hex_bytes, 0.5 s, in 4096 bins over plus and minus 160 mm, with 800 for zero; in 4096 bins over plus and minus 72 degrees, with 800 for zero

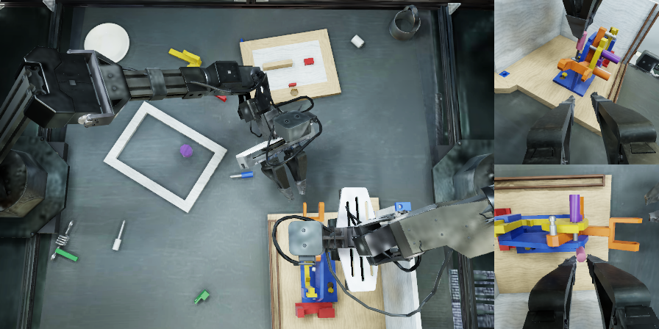R 145 726 17, -25 97 0, -2 0 100, 9. L 89 761 106, 40 27 -88, -84 -27 -46, 16. Camera 857, 0 98 20, 100 0 0

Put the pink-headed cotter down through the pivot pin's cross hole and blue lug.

7E87FF873800800800F48800800800800800800C23
